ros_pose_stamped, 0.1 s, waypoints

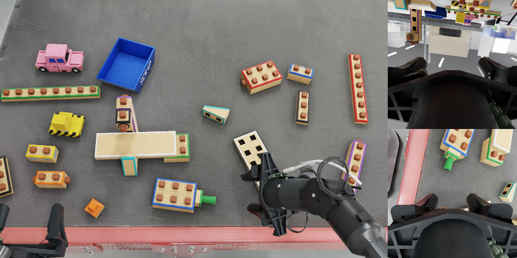R 233 -161 87, 32 38 -87, 90 16 41, 46. L 188 274 149, 100 -8 -6, 7 99 -12, 86. Camera -6 -4 840, 46 -5 -88, -4 -100 3
right_pose: {position: {x: 0.2327, y: -0.1614, z: 0.0874}, orientation: {x: 0.592, y: 0.763, z: 0.258, w: 0.009}}
right_gripper: {position: 0.0463}
left_pose: {position: {x: 0.1879, y: 0.2743, z: 0.1487}, orientation: {x: -0.016, y: 0.730, z: -0.066, w: 0.681}}
left_gripper: {position: 0.0858}

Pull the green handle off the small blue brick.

right_pose: {position: {x: 0.2223, y: -0.1419, z: 0.0878}, orientation: {x: 0.628, y: 0.736, z: 0.246, w: -0.062}}
right_gripper: {position: 0.0464}
